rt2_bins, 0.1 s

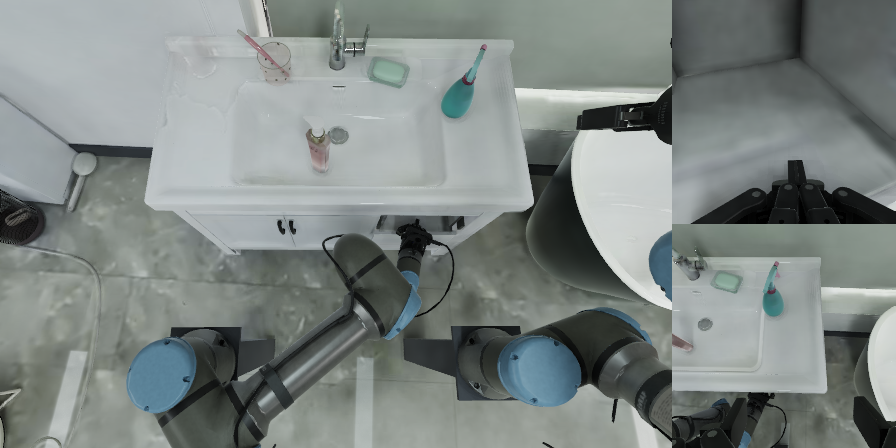R 369 -385 409, 47 1 -88, 2 -100 1, 88. L 447 -273 -361, 81 -30 -50, -34 -94 0, 0. Camera 62 37 884, 29 -1 -96, 0 -100 1

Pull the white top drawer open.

0 128 128 128 128 128 128 0 124 128 128 128 128 128 255
